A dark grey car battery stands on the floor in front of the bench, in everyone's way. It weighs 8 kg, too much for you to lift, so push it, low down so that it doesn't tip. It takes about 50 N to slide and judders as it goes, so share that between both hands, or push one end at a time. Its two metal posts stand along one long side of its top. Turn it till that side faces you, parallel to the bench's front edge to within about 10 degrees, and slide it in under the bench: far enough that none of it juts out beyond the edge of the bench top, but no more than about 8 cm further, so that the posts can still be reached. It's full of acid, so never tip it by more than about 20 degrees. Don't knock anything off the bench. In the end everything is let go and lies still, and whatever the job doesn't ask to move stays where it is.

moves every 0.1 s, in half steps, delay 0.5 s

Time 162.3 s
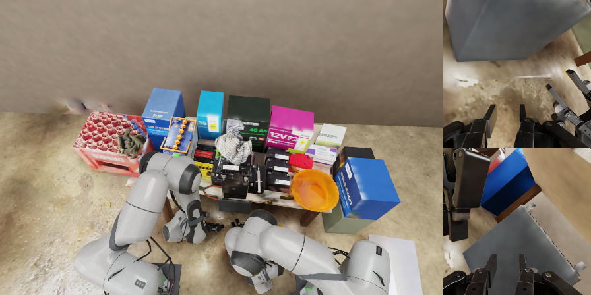C556 R511839355463503593558423526037e522718300 L492849352569566528572441463037e450688350

R520478485505508502500 L494456494501494496500
R520478485505508502500 L496458495501494496500
R520480485505508502500e490498478 L496460495501494496500
R518480485507508502500e490498476 L496462495501494496500
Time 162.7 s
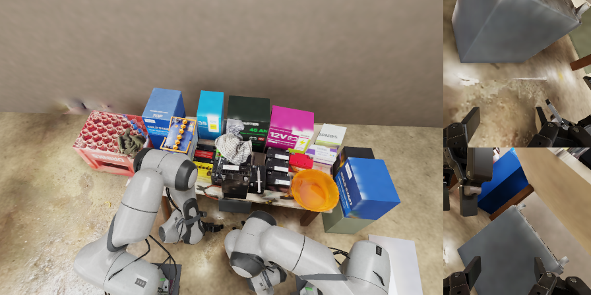C556 R515835351466501594559422522076e521717299 L489843350569565530572439466076e448682350

R513482489505506502500 L499466496
R508486493505504502500 L499472498
R508488497 L502474499
R508488499503504503500 L504478499
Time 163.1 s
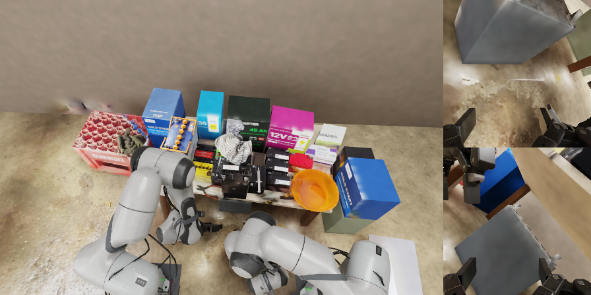C556 R517834349468499595559422519081e521717299 L487840350569565531572439467080e446679350

R509490501503504503500 L504478499
R509490501503504501500 L504480499
R506492500 L502482499
R504494499 L500486500
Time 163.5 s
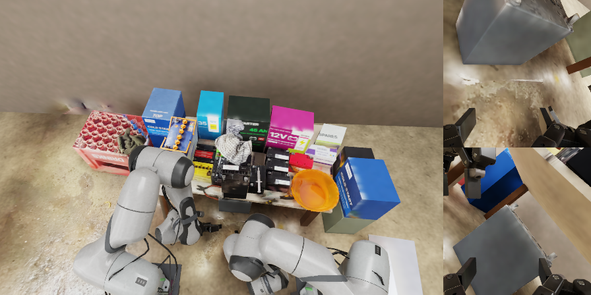C556 R518833347469499595559421518081e520717297 L487838349569565532572438468080e445678350

R501496497 L498492501
hold
hold
L502504499
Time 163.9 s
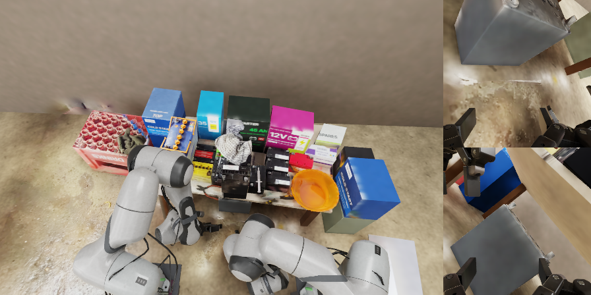C556 R519832348470498595560422517081e520717297 L487836349570564532572437469080e444677350

L502504499
L500504500
L500504500
L500504500
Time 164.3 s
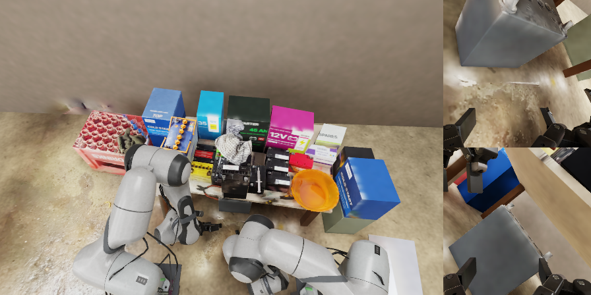C556 R519831347471497596560422516081e519716296 L487835349570564533572437470080e443675350

L500504500
L500504500
L500504500
L500504500
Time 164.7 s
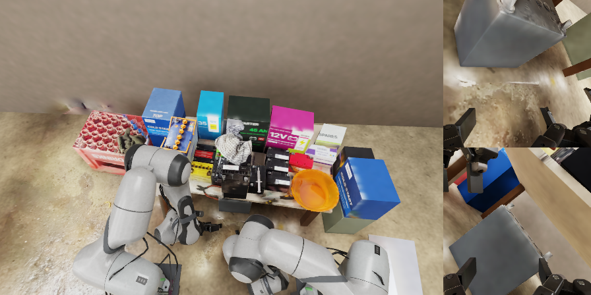C556 R519831347470497595560422516081e519716296 L487834349570563533571437469080e443675350

L500504500
L500504500
L500504500
L500504500
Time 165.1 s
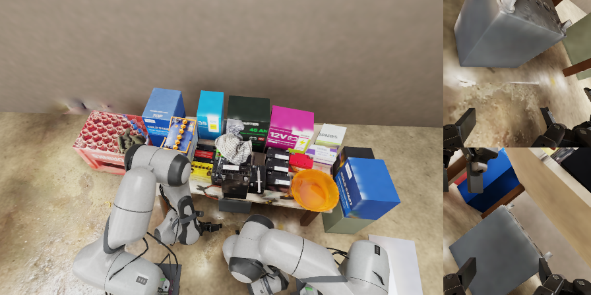C556 R519831347470497595560422516081e519716296 L487834349570563533571437469080e443675350

L500504500
L500504500
hold
hold
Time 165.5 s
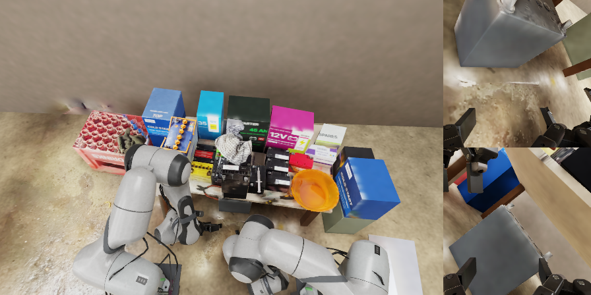C556 R519831347470497595560422516081e519716296 L487834349570563533572437469080e443675350

hold
hold
hold
hold
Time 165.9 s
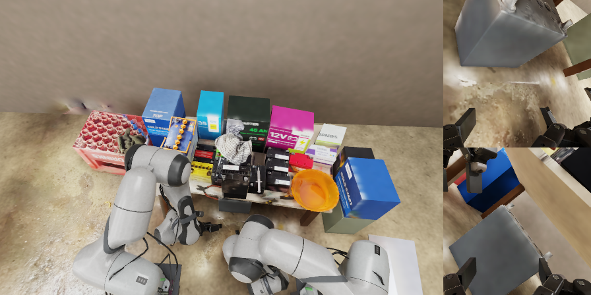C556 R519831347470497595560422516081e519716296 L487835349570564533572437469080e443675350

done
